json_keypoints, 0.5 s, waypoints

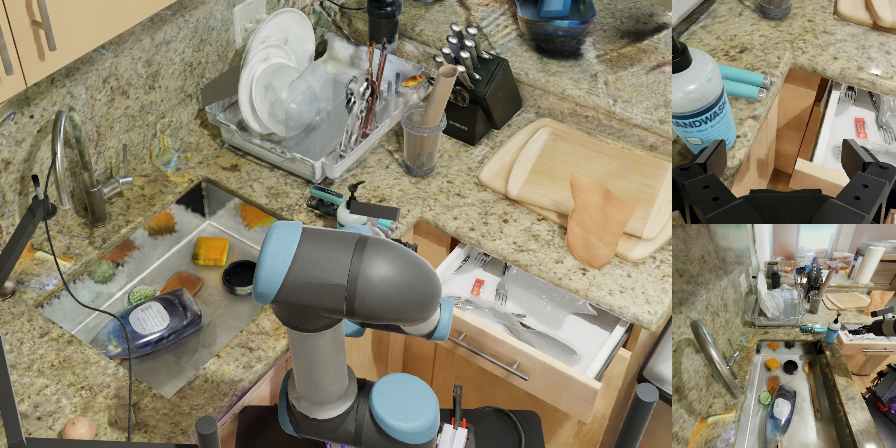R 418 23 269, 71 -24 -67, -27 -96 6, 85. Camera -903 99 1563, 73 1 -68, 2 -100 0
{"arm": {"points": [333.4, 51.9, 348.8, 432.4, 73.4, 266.0, 403.7, -27.2, 271.8]}}

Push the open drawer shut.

{"arm": {"points": [294.9, -114.5, 228.7, 343.7, -90.7, 109.5, 289.3, -180.3, 115.6]}}
